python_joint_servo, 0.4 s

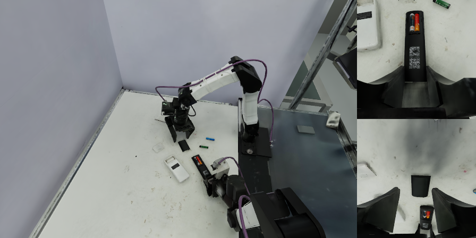R joints 11 105 73 -51 8 68, 333 -223 43, 13 -10 -99, -83 -55 -6, 57. L joints -69 103 23 57 -13 -6, 173 -43 19, 53 -76 -38, -82 -58 1, 40. Camera 234 381 826, 12 -67 -73, -98 -19 1
right.servo_j([0.199, 1.838, 1.266, -0.896, 0.132, 1.195])
right.gripper.move(0.057)
left.servo_j([-1.202, 1.805, 0.400, 1.002, -0.224, -0.112])
left.gripper.move(0.040)

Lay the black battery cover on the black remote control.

right.servo_j([0.203, 1.873, 1.260, -0.896, 0.140, 1.199])
right.gripper.move(0.058)
left.servo_j([-1.199, 1.816, 0.388, 0.919, -0.232, -0.119])
left.gripper.move(0.020)
